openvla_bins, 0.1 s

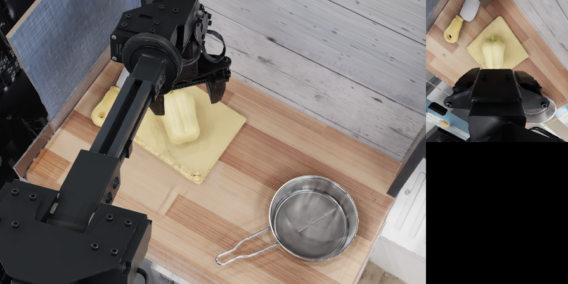R -30 -50 767, 0 42 91, 97 -23 11, 50. Camera 778, 0 -42 -91

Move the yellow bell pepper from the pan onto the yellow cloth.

129 129 122 127 128 128 255
